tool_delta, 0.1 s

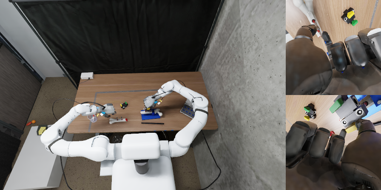R 38 1225 647, -5 97 25, 99 2 13, 27, tips -62 -145 232, -59 -182 233, -30 -144 134, -9 -147 131, 10 -154 123. L -299 1227 578, -17 96 20, 80 2 60, 16, tips -58 155 221, -57 179 223, -30 153 127, -9 155 123, 10 161 115. Camera 1392, -1 84 54, 100 1 0

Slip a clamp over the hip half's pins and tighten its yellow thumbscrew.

R498499508500500499473i500500500 L500500500500500500502t500501500i500500500
